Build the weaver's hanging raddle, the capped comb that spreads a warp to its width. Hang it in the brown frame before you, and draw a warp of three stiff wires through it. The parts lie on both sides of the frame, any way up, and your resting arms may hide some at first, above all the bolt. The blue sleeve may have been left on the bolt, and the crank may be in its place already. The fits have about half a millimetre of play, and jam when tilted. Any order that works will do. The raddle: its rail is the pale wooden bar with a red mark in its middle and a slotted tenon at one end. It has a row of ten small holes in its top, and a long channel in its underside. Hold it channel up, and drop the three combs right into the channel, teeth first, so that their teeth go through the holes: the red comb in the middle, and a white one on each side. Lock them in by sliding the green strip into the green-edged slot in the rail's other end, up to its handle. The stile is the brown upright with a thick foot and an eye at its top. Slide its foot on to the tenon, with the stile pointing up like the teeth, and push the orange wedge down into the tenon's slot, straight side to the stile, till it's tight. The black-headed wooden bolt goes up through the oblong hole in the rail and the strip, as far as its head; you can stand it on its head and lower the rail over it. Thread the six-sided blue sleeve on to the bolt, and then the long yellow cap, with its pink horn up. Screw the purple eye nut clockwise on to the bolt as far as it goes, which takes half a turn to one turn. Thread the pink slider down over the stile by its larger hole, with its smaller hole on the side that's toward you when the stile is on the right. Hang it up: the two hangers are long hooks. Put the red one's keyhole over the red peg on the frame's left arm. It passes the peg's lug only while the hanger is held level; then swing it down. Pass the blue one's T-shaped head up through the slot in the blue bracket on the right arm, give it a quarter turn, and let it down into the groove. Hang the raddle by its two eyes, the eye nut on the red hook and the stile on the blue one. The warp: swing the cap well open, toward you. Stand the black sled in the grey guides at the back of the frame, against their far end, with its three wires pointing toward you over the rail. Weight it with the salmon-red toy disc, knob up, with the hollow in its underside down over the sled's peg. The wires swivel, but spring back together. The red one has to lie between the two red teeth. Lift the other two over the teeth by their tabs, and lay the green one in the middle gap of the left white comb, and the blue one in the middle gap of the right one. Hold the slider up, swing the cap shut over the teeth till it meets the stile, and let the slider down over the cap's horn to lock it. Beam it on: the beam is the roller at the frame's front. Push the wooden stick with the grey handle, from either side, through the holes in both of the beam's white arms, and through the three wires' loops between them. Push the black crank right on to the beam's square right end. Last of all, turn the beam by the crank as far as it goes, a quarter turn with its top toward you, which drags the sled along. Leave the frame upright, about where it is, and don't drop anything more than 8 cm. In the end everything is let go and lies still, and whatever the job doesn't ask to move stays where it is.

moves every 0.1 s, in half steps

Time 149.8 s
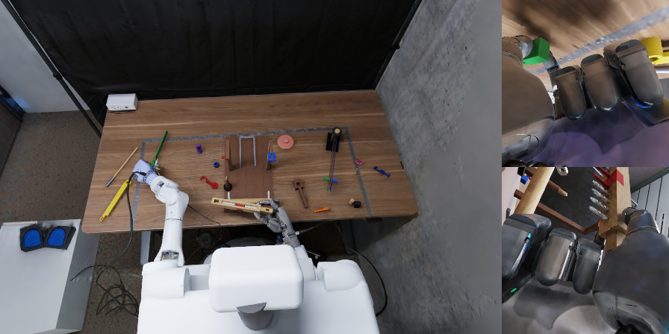C560 R504784372403486519480502402026e572767270 L384813439508586550401501515011e428766309

L498476500
L498490500
hold
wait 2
R517484519494498498490 L499496480502508494491
R532468538488498497490 L500492462507518486491
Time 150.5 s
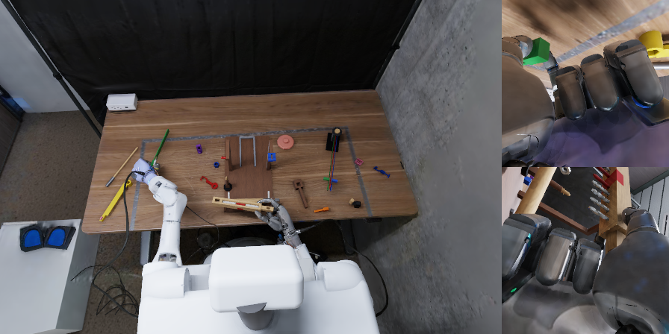C560 R505784373403488519481500402026e573766270 L385810439511586550402502518011e427766307

R538458540490498498490 L492488456507518486491
R534456536490494502490 L490484453504518490491
R540456538488492503490 L496480454504522490491
R538458536492492502490 L494484454504522490491
R543458530496486506490 L494482452500524492491
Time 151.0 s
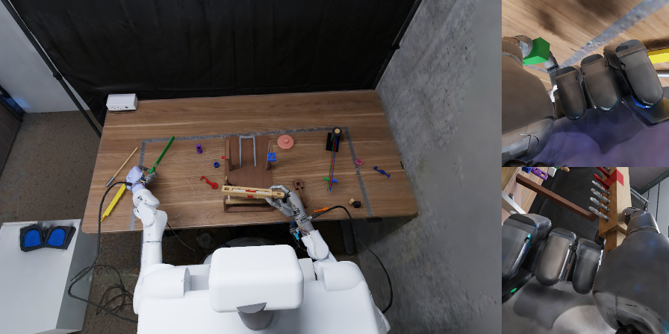C560 R516774384402488514488489401026e588761270 L386808426533581548409513540011e416766287

R551458528495482512490 L497480448498526492491
R545466526498486510490 L494480458498520494491
R550488508503484512490 L498480454494524496491
R562506493509478514490 L509478448490532494491
R544514498508486508490 L498482464494518498491
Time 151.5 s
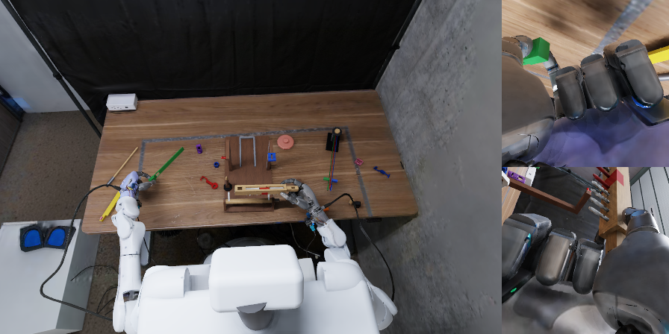C560 R530769386403477497505490401026e594759280 L388804415548581534422522559011e405760276

R534530494508496500490 L497484472494514500491
R537544480510496498490 L514484467490520498491
R543550482510498496490 L506480466490520498491
R539552482510502494490 L508480466488520497491e460468494
R537556480510504492490 L512482465484522497491e458466498
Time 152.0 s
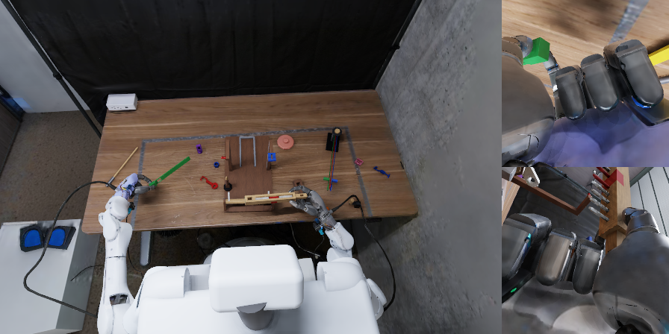C560 R539779380402479492508501400026e589763288 L392800406555582516435531569011e397754273

R533556482508504490490 L510484468486520499491
R520532495504504494490 L516480467482520499491
R510510504 L522480457476524497491
R504500504 L528474459474524497491
Re488506493 L528472463472524499491
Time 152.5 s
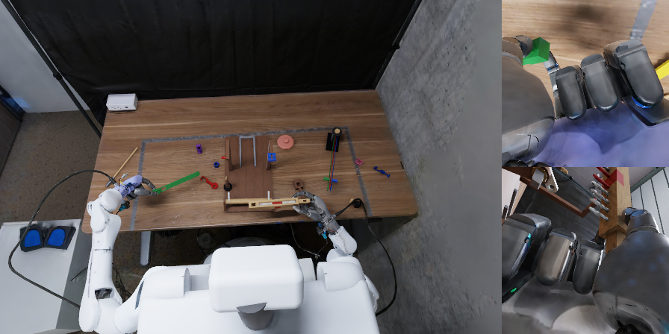C560 R542784378402483493507503400026e585765292 L399795395558581486451547573011e387745277

Re486506491 L532474465470522499491
R506498502 L536478466470520497491
R506498502 L540480468468518494491e456434550
L542482468466518494491e455424556
L536486468464516498491
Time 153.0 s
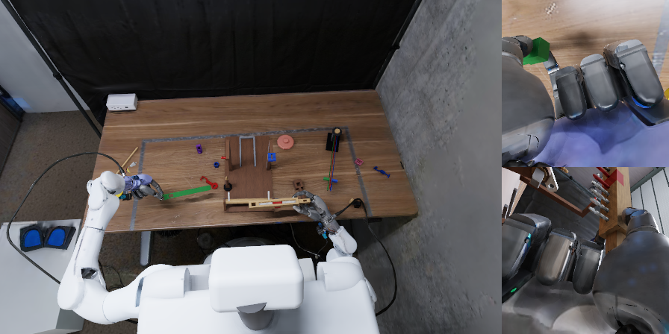C560 R542784379402483493506503400026e584765291 L409789386555570454466569563011e378731290

L544488466464514494491
L548484470464512492491e487452567
L549484472464510492491e487444571
L545488474462508494491
L551492472462508492491
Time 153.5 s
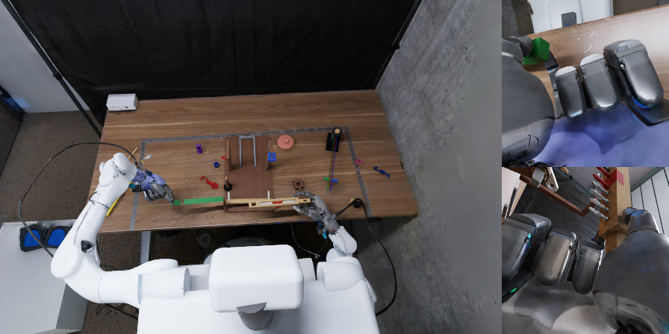C560 R542784379402483493506503400026e584765291 L422784378554546430477588541011e375719307

L551492474462508492491
L551494474460506490491
L549494476462504490491
L545496478464502490491e517458569
L537498482472500493491
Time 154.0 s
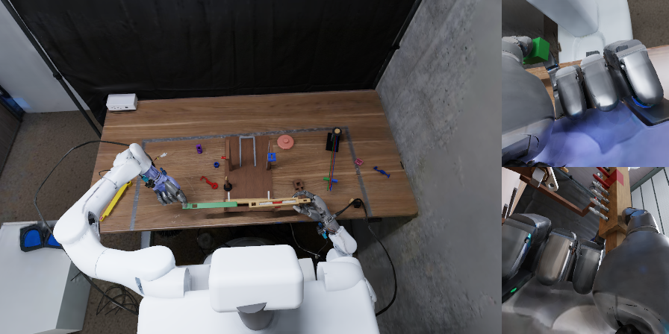C560 R542784379402483493506503400026e584766291 L435781373555519418488598514011e377708324

L514504491486500497491
Re490504496 L512502495490500498491
Re490504496 L518498497488500493491
L520498497488500493491
L512500499492500498491
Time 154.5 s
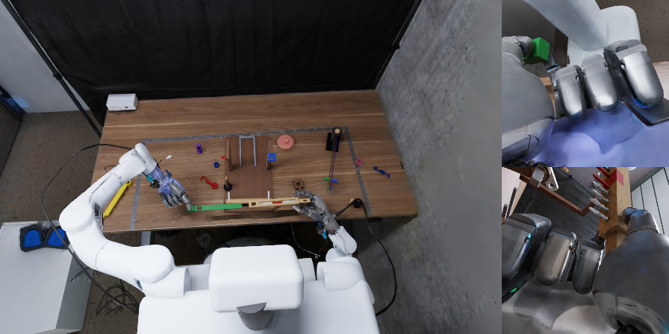C560 R542784379402483494506503400026e582766290 L440781371555508417492600504011e380705330

L512498499492500498491
L514498501492500496491
L512500499492500496491
L510498498494500498491
L504498500
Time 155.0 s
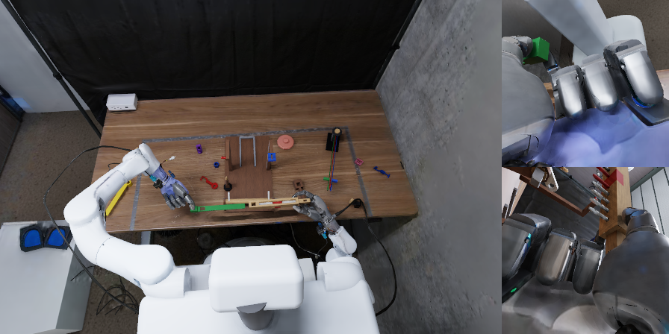C560 R542784379402483493506503400026e582766290 L443781371556501417495600497011e382704333

L502498502
L502500504
L502498504
L502498502
hold
L502498502
L502498502
L502498502
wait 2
L506500502504500498491
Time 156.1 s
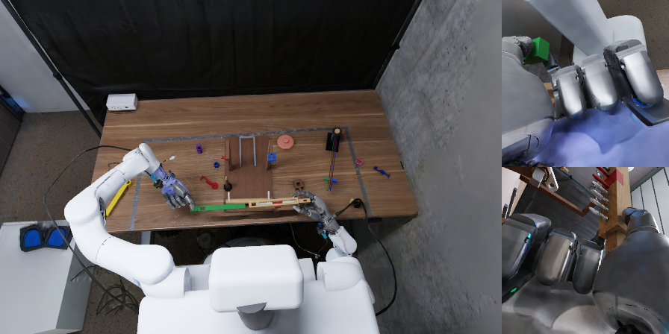C560 R542784379402483493506503400026e583766290 L443781371556501417495600498011e382704334

L512502503506498498491
L514502501508498500491
L514504501508498500491
L510500500e498486500
Le500486504
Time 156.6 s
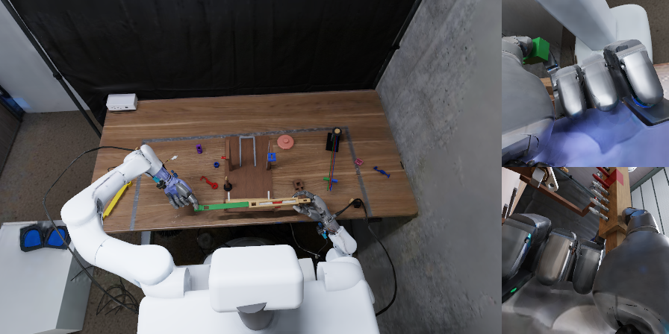C560 R542784379402483493506503400026e583766290 L446781372557505418495600503011e381703332

L496502498
hold
hold
hold
L504502500
L506502498
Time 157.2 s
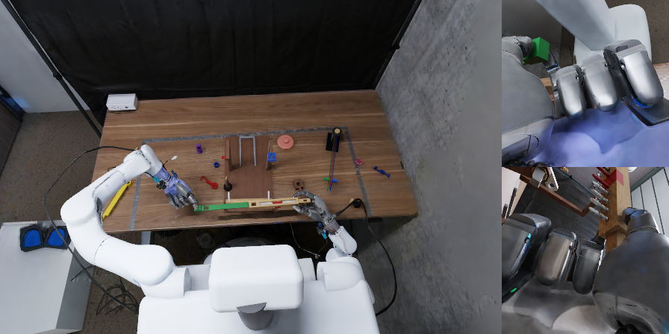C560 R542784379402483493506503400026e583766290 L446782372557506418495600503011e381702333

L510502498
L510500498
L512500499
L512500499e504484508
L512500499e504482510
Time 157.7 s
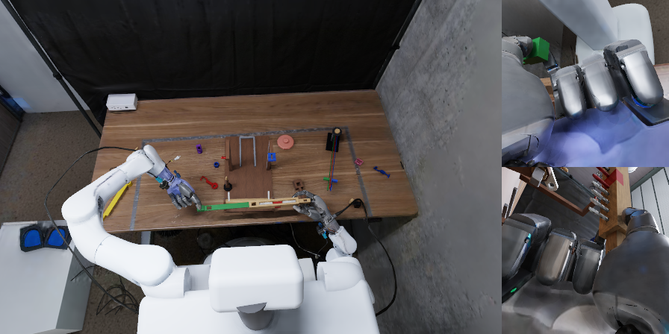C560 R542784379402483494506503400026e583766290 L449782372557505418495600503011e381701334

L506500498
hold
hold
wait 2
L518500501
L536502504
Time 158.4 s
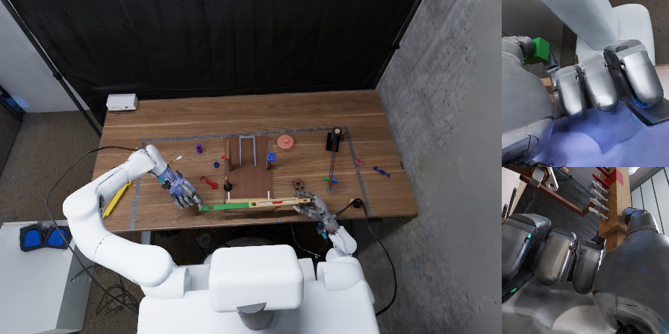C560 R542784379402483493506503400026e583766290 L452782372557505418495600503011e382700335

L544502504
L542500504502500500491
L542500502
L542500502
L542498502
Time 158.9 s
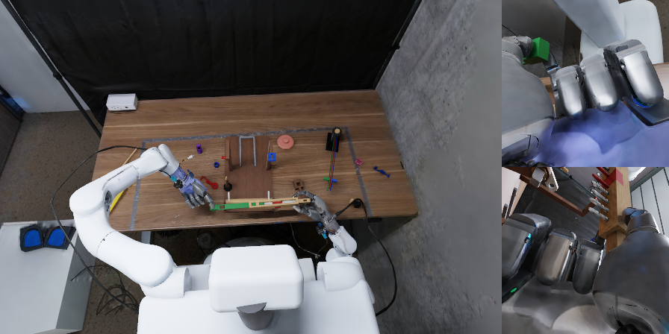C560 R542784379402483493506503400026e583766290 L463782373557506418495600504011e385700339

L542498504
L542498504
L544500504
L544500502
L542500502
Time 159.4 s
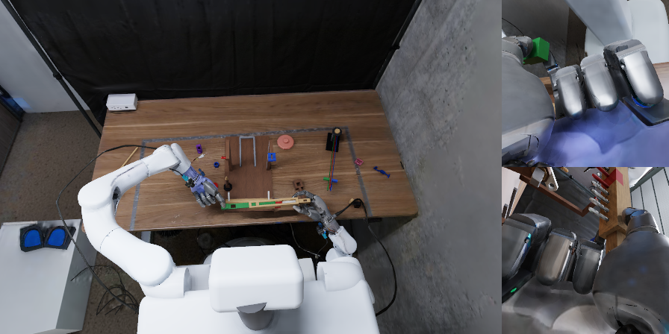C560 R542784379402483493506503400026e583766290 L474782373557506418495600504011e389701344

L542498504
L542498504
L542498504
L542500504
L540500504
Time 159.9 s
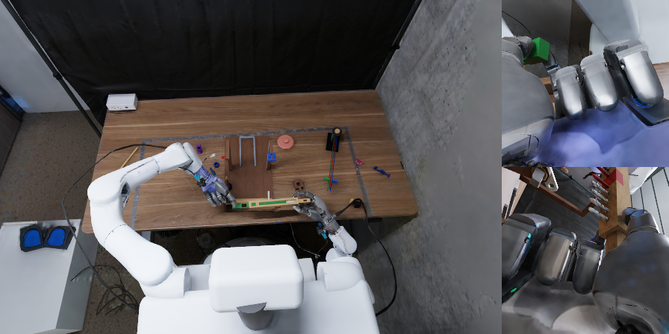C560 R542784379402483493506503400026e583766290 L484781374557506418495600504011e394703348

L536500504
L524498505
L520498505
L518500503
L516500503
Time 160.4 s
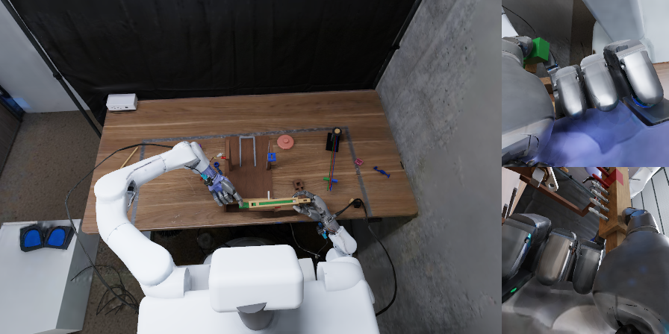C560 R542784379402483493506503400026e583766290 L490781374557506418495600504011e397704351

L514500503
L514500503
L510500502
L510500502
L512500503
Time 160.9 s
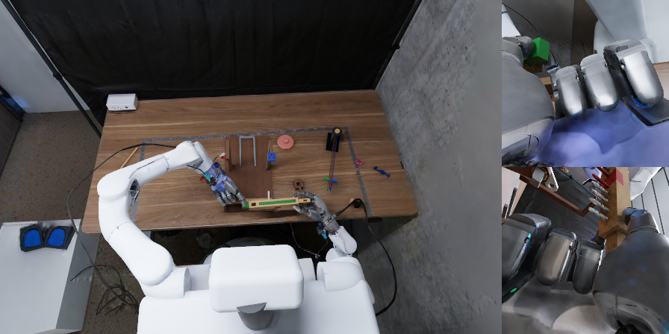C560 R542784379402483493506503400026e583766290 L493781375557506418495600504011e399704352

L508500502
L506498502
L504498500
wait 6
L504498500
L508498500
L506498500
L506498500
R496502498 L506498498
R496502498 L506498498
R496500498 L504498498
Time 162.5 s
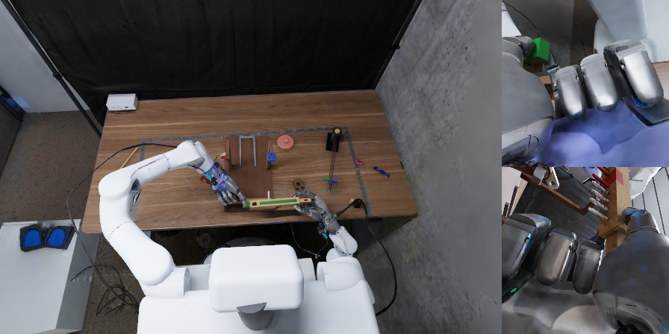C560 R543784379402483494505503400026e583766290 L494782375557506418494600504011e400704352

R496500498 L504498498
R496500498 L504498498
R496500498 L504498498
R496500498 L504498498
R496500498 L504498498
R496500498 L504498498
R496500498 L504498498
R496500498 L504498498
R496500498 L504498498500500498514
R496500498 L504496498500500498508
R496500498 L504496498
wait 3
L496498502500500500510
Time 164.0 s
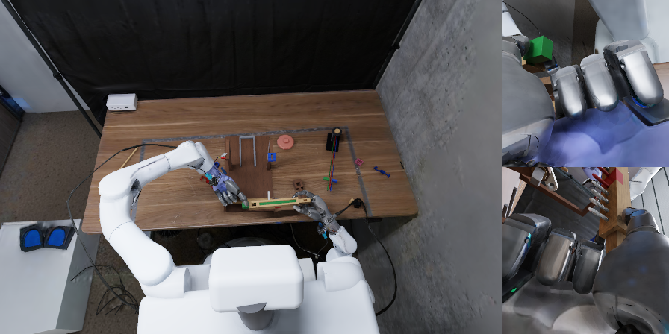C560 R542784379402483493506503400026e583766290 L494781375557506418495600504017e400704352

L494498502500500500510
L494500502500500500505
L494502502
L496502502
L496502502
L496502502
L496502502
L496502502
L496502502
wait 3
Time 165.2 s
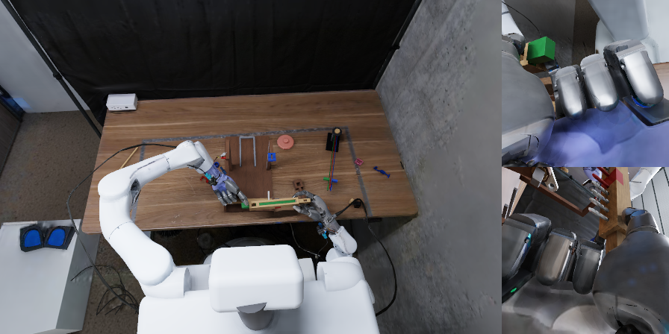C560 R542784379402483493506503400026e583766290 L494781375557506418496600504023e399704352

L487500517
L476498535
L470478545506500496500
L466460540512498493500
L473466527510498492500
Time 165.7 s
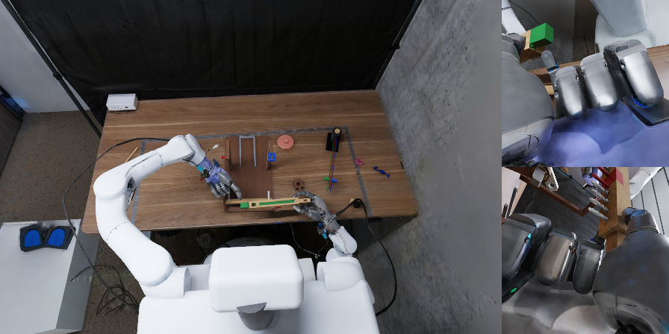C560 R542784379402483493506503400026e583766290 L487777383558508419498600508023e397701351

L477458515512500493500
L475446511516500491500
L467434518521500489500
L484458509512502493500
R480466491514502493490 L475448513518500493500
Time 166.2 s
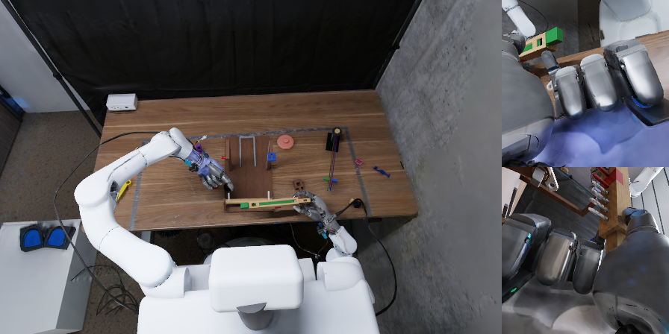C560 R541783379402484494506505400026e582766289 L479765386559514421505598520023e388696343

R461432480529504487490 L455426518526498491500
R453414474537506486490 L440408531532498492500
R457412474537508488490e480504453 L445408529532500492500
R459414474537508488490e464510456 L438414531534500496500
R463416478537508488490 L434418531534500498500
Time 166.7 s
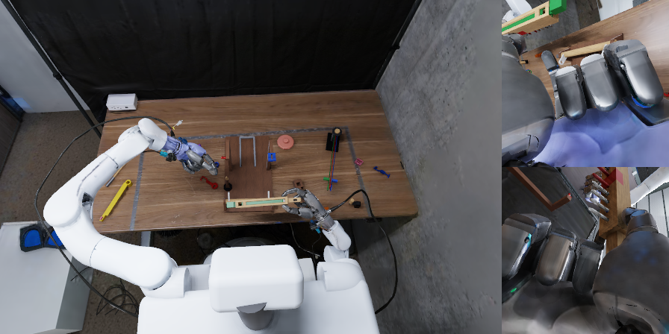C560 R529764372400498496504534406026e579766280 L463745394562532428509588546023e378689329

R467416478537510486490 L432420533536500500500
R463418474537510486490 L428424535536500502500
R465422472537508488490 L426430532538500504500
R465424474537508488490 L424436534538500506500
R467434476535508490490e448508493 L431448529534502508500
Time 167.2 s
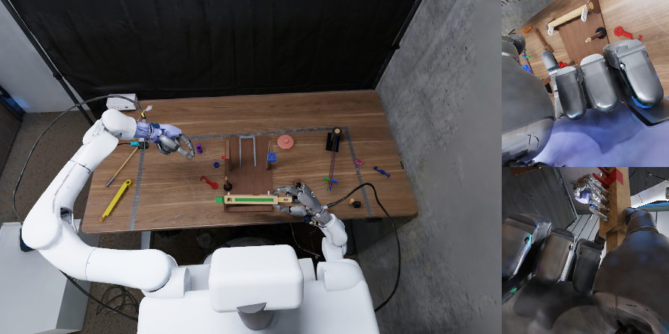C560 R518746366401510504503561421026e570768275 L444729402560555442506569572023e372685317

R473440477533508490490e450508498 L439458525532502508500
R479456485524506491490 L453472518524500505500
R479454483526508491490 L449478518526502507500
R471452479531508489490 L441480521530504509500
R481460483522506493490 L455482516522502505500
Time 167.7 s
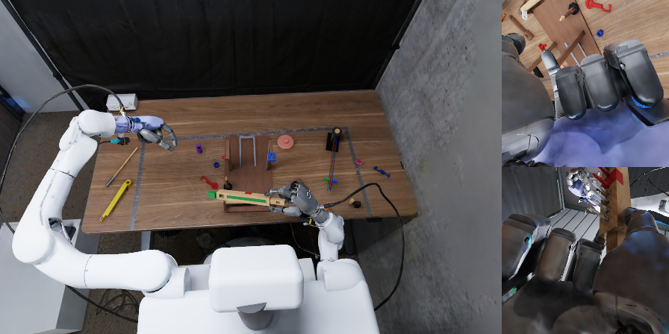C560 R512735361402516512505577436026e560769275 L430723406554571455503552585023e371685310

R481462483524506491490 L455490516520504507500
R487476487516504493490 L472496509518502507500
R483466483522506493490 L457498510524500505500e499562478
R477462481529508489490 L446508505536502510500e500580462
R473456473539510490490e575492486 L422510506547504514500e501588446
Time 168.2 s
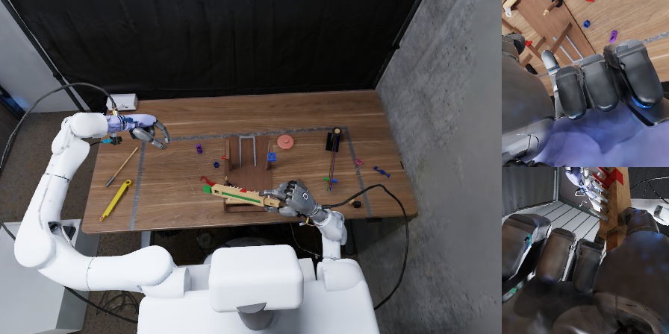C560 R506726357405520522508588452026e561769275 L423724409550578463503541591023e370689308

R469466468541510484490e561492487 L406516499557506517500e502588426
R470462466543510482490e532494492 L392528493565508517500e502596412
R477466473537510484490 L387544482569508519500e507634406
R481474479533510486490 L379558470573508518500e513662401
R489482485522506493490e512498497 L380552466563504513500e513652403
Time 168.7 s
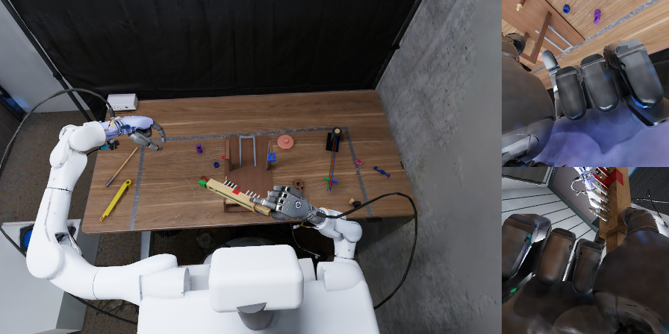C560 R500719351410524537517597481026e567768274 L418729412542589480510517598023e371703303

R492486490520506493490 L366568453562498511500e519654393
R496496496512504493490 L378554454546492508500e517620407
R494490492516504493490e510498498 L390560451538492506500e520602415
R492492492518506493490e512498497 L430546465528496501500
R492494490520506491490 L465544474524500499500
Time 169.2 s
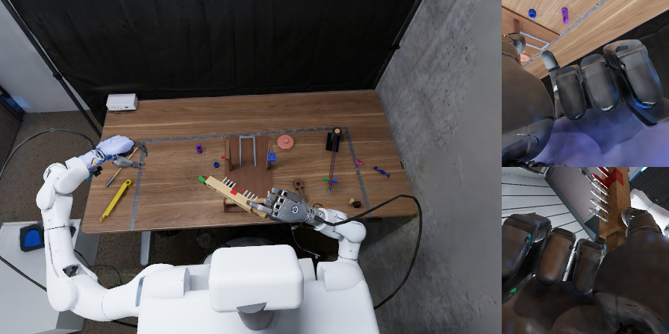C560 R498718349413524543523597493026e569768273 L400742405537593507509489599023e375726289

R494496492521506489490 L475554475524502499500
R494496494523506489490e510498500 L477564471522502499500
R496496496514504493490e524494493 L487534483514500499500
R496502496519506489490 L494506494
R494508496529508483490 L498492500
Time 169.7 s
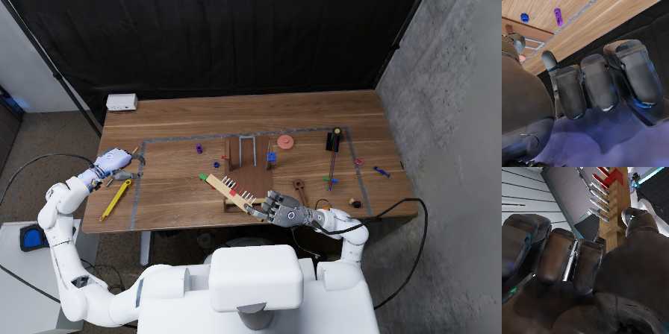C560 R496719348418525551532594507026e569768273 L395752400536591520510475596023e380736284

R498512498533508482490e528494495
R500516500533506480490e563484483
R500528500531504477490
R502528502531504477490
R506536508531504477490e581466484
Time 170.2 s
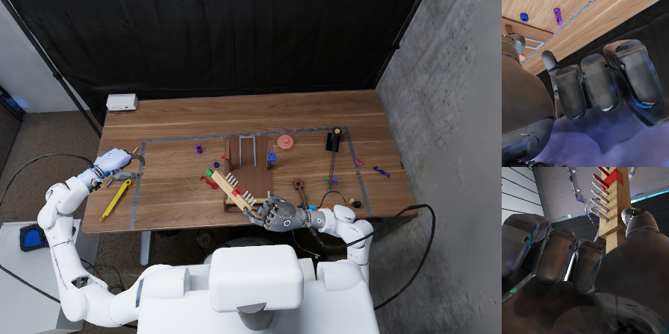C560 R497725349426523563551581530026e579765272 L395752400536591520510474596023e380736284

R506540510531502477490e593456484
R509550512529500475490
R511550519527500475490
R515554525527498475490
R517558525527496475490e599422521
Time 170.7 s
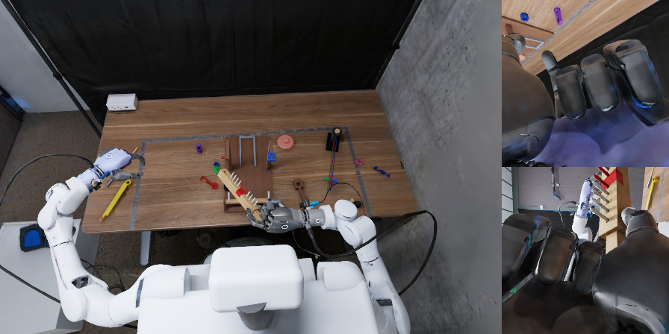C560 R500739355432520570567554550026e602752272 L395752400537591521510474596023e380736284

R519562529525496475490e583426528
R519564531525496475490
R511542521515498485490
R511538519513496485490e537456530
R517548529521492479490e544444542
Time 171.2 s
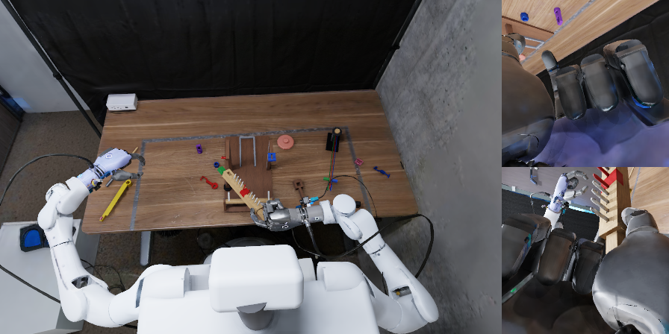C560 R503750360433520571573534560026e615740278 L395752400537591521510474596023e380736284

R517544527517496483490
R515542525515496485490
R515544527517492483490e528452543
R517544529515494485490e532440550
R509524516508496492490
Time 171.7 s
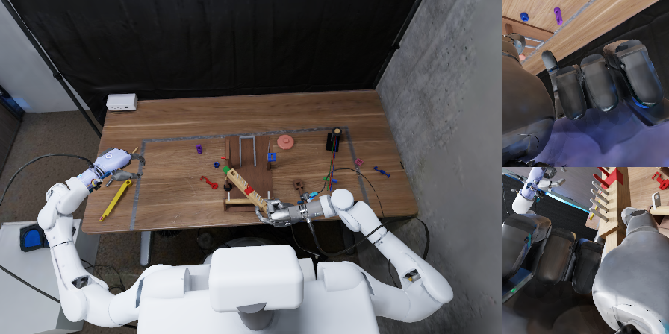C560 R508763368432520571573511567026e623728288 L395752400537591521510474596023e380736284

R505520512506496492490
R505520514508496492490e515462531
R507520516508496492490e515458531
R507518512506496492490
R506514510506498494490
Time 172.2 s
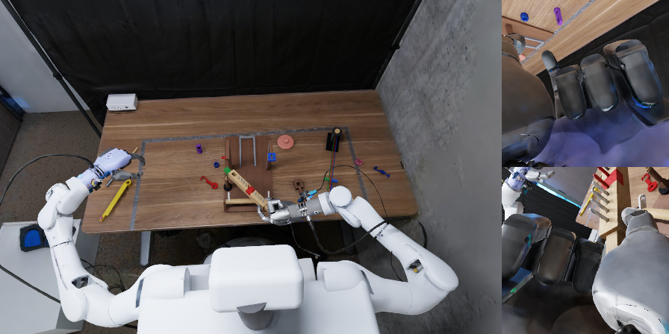C560 R510768371431520570572502570026e625722294 L395752400537591521510474596023e380736284

R504510508504498496490
R504510508504498496490
R506510508506498496490e503484514
R504510508506498496490e503484514
R502508506
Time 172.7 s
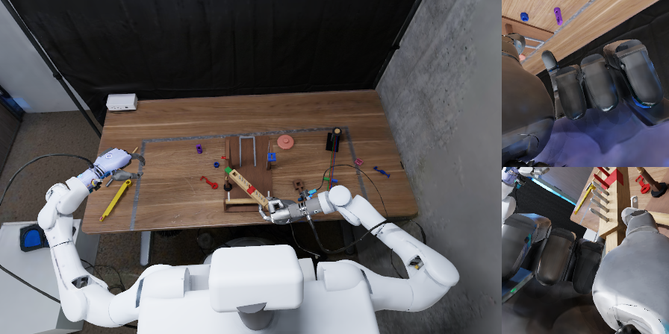C560 R511770373431520570571498571026e625720296 L395752400537591521510474596023e380736284

hold
hold
hold
hold
hold
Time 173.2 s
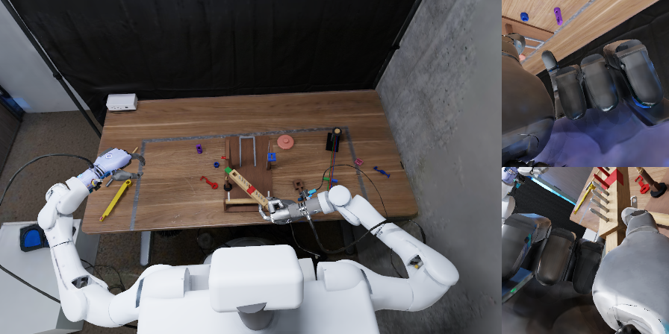C560 R511771373431520570570497571026e625720296 L395752400537591521510474596023e380736284

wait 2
L530502501496506504500
L560504505492510508500
L578506504489512512500
L550502502494508508500
L550502502496508508505
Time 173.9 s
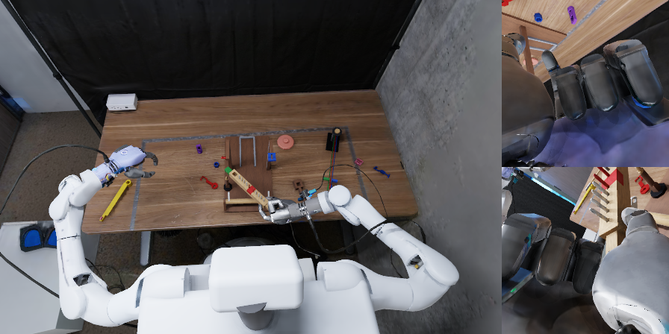C560 R511771373431520570570497571026e625720296 L407752401533594513518480596024e379734285

L560504503494510508505
L578502502492514510500
L548502502494508508500
L550502500496508508500
L562502501494510508500
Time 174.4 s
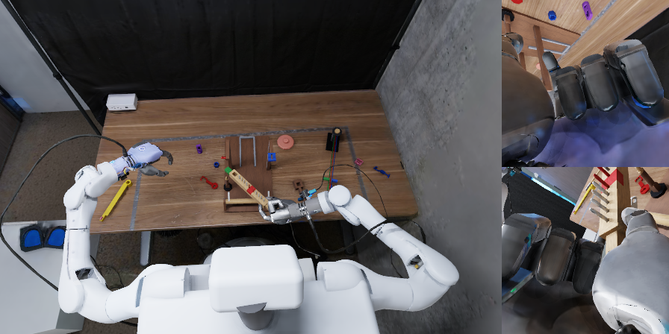C560 R511771373431520570570497571026e625720296 L420753402528596507525486596027e378732288

L576500500494514510500
L548500500496510506500
L550500498498510506506
L560500499496510508506
L576500496496512510500
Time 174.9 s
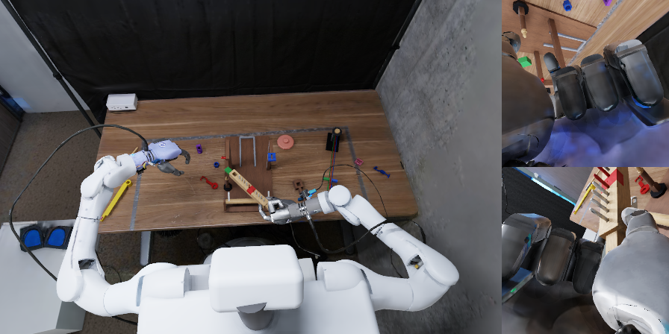C560 R511771373431520570570497571026e625720296 L437752402522598501535491593032e377729295

L548502496498508506500
L548500494498510506500
L558498497498510508500
L574496494498514508500
L546502494498510506500
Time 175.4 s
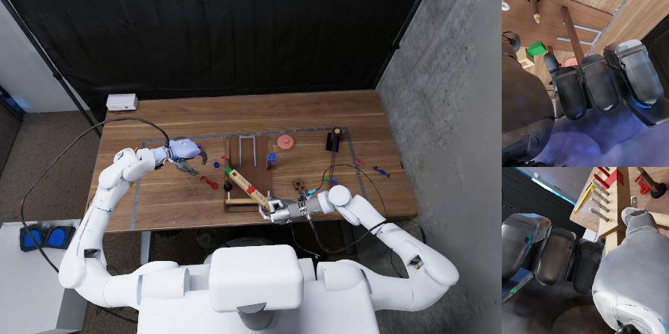C560 R511771373431520570570497571026e625720296 L451751400517598497544495590032e377727303

L546502494498508506507
L558500493498510506507
L577496488500514506500
L546500492500508506500
L549500488500510504500
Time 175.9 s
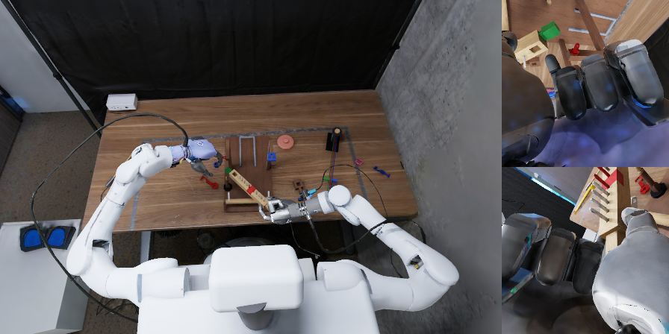C560 R511771373431520570570497571026e625720296 L464750399512599495551498586038e380728311

L559500489502512506500
L575498484502514506500e518502545
L547500488500508504500e509494528
L545504484502508506506
L557508481502512506506
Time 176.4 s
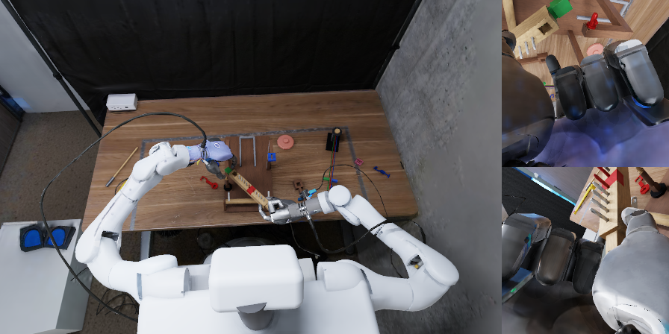C560 R511771373431520570570497571026e625720296 L478750396507600496559499581041e384729319

L573506472502516506500
L543506484502508504500
L541510478502508504500e505494516
L549518474502510504500e509496520
L558524465502514506500
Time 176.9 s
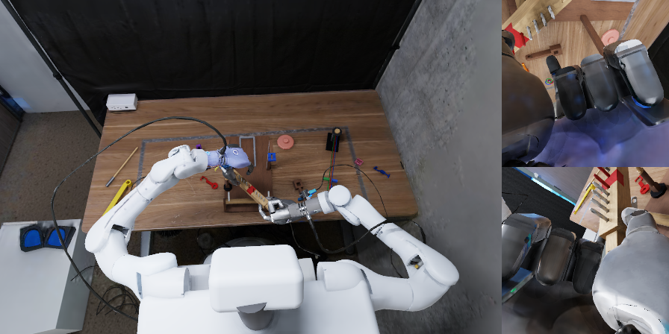C560 R511771373431520570570497571026e625720296 L492752390503600498566499575042e388731326

L539516476502508504500
L529516477500506502500
L523520481500504502500
L523522479500506502500e500496506
L517520481e498492506
